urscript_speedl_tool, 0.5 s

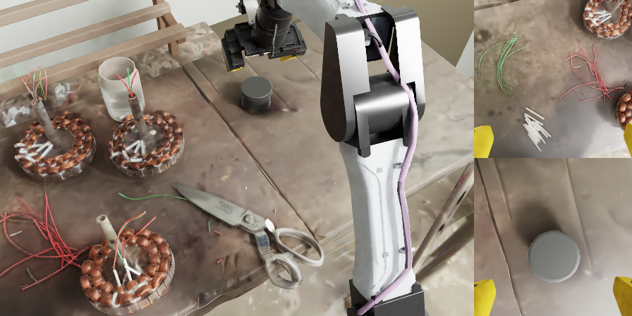R 46 580 691, -11 92 37, 95 0 30, 85. L -405 395 285, -14 88 45, 95 -1 31, 94. Camera 702, 0 78 62, 100 -1 0

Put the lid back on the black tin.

halt
